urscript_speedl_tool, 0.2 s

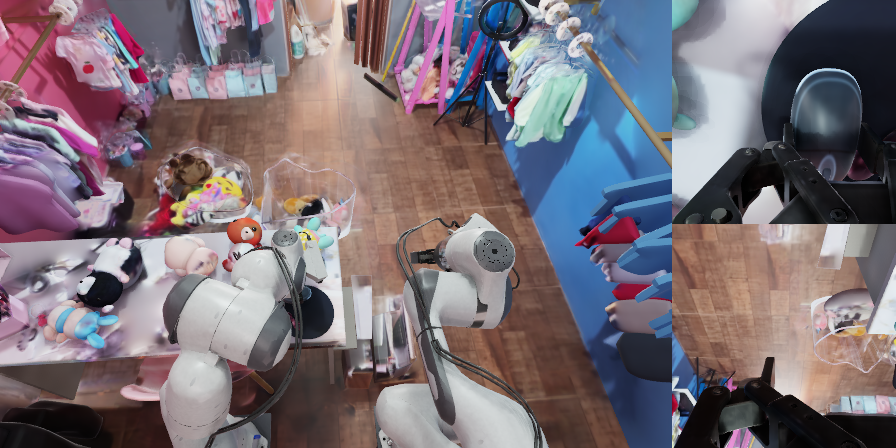R 249 859 498, -3 88 48, -100 0 -7, 88. L -138 1218 562, 0 100 -2, 29 -2 -96, 52. Camera 1270, 0 82 57, 100 0 0

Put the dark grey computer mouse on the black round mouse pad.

speedl(in_tool([0.000, 0.000, 0.000, 0.00, 0.00, 0.00]), a=5) # right
rq_move(0) # right
speedl(in_tool([0.002, 0.001, 0.042, 0.00, 0.00, 0.00]), a=5) # left
rq_move(222) # left
